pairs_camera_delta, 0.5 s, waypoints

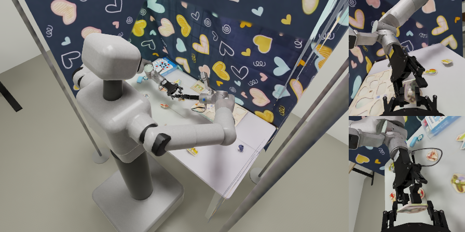R 41 -112 1331, -80 -10 59, 58 9 81, 58. L 29 -126 1337, 72 60 -35, -68 70 -21, 21. Camera 1118, 0 -60 -80

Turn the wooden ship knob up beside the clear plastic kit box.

R: position x=+0 y=-1 z=+0 rotation rx=+0.0 ry=+0.0 rz=+0.1 grip=-40 | L: position x=+2 y=+2 z=-3 rotation rx=+0.0 ry=+0.2 rz=+0.1 grip=-21
